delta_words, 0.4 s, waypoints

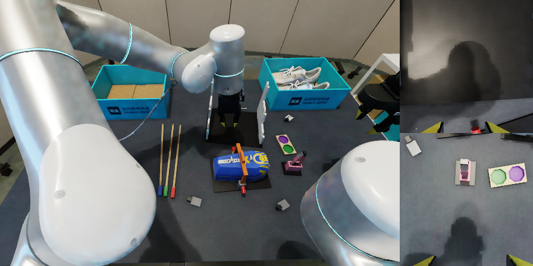R 529 443 380, 0 100 0, -1 0 100, 61. L 125 603 510, 13 99 -1, 98 -13 -15, 37. Camera 736, 0 79 61, 100 0 0

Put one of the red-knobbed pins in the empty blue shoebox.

R right 0 tipaway 0 open 1 L right 28 down 91 near 59 ccw 14 tipleft 8 close 1
